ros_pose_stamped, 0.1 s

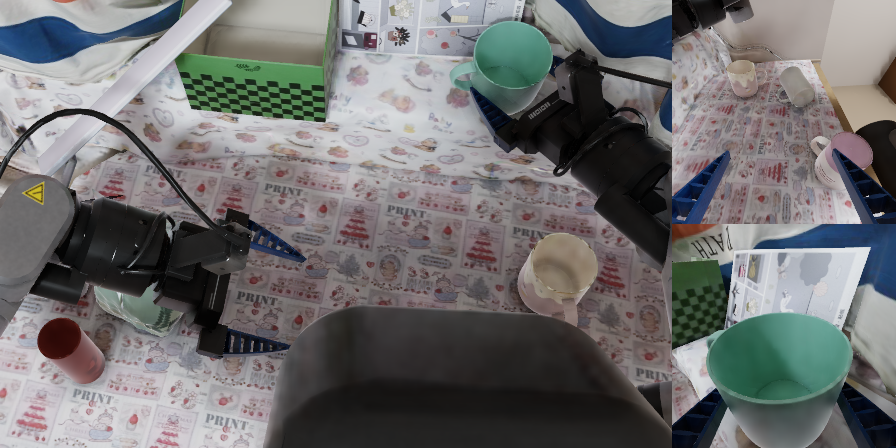R 639 -165 194, 76 62 -20, 64 -76 7, 87. L 334 84 184, -7 -90 -43, -100 7 2, 100. Camera 24 14 1040, 43 2 -90, 5 -100 0
right_pose: {position: {x: 0.6389, y: -0.1648, z: 0.1935}, orientation: {x: -0.720, y: -0.284, z: -0.604, w: 0.192}}
right_gripper: {position: 0.0867}
left_pose: {position: {x: 0.3339, y: 0.0842, z: 0.1840}, orientation: {x: 0.580, y: -0.616, z: 0.356, w: 0.396}}
left_gripper: {position: 0.0999}

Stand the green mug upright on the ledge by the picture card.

right_pose: {position: {x: 0.6386, y: -0.1637, z: 0.1929}, orientation: {x: -0.720, y: -0.284, z: -0.604, w: 0.192}}
right_gripper: {position: 0.0517}
left_pose: {position: {x: 0.3338, y: 0.0841, z: 0.1840}, orientation: {x: 0.580, y: -0.616, z: 0.356, w: 0.396}}
left_gripper: {position: 0.1010}
